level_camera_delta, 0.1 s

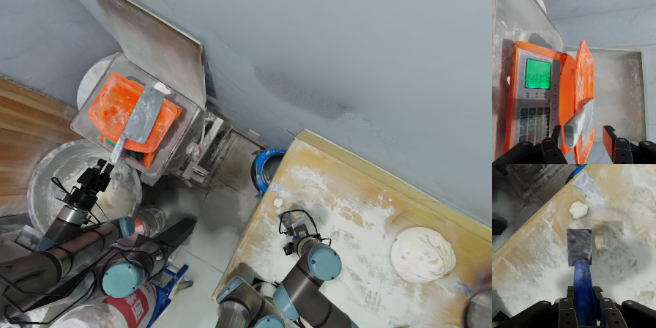R 205 841 -219, 4 99 -9, 94 0 35, 25. L -496 808 62, 38 24 89, 11 -97 22, 54. Camera 1023, 1 100 8, 100 -1 0

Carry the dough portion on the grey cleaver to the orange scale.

R500500500500500500475 L517517530521496494500
